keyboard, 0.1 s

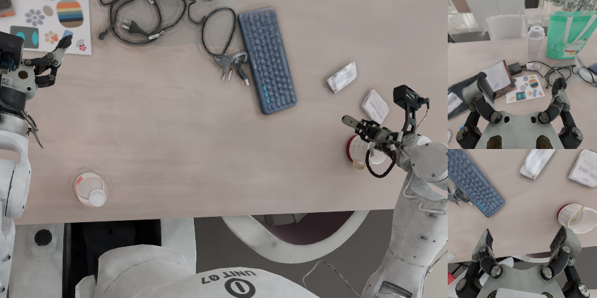R 703 712 1, 4 94 34, 93 9 -34, 120. L -33 640 156, 18 24 96, 98 -1 -18, 120. Camera 877, 42 91 -6, 91 -42 0

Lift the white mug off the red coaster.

R> d9 f2 s6 k1 e1
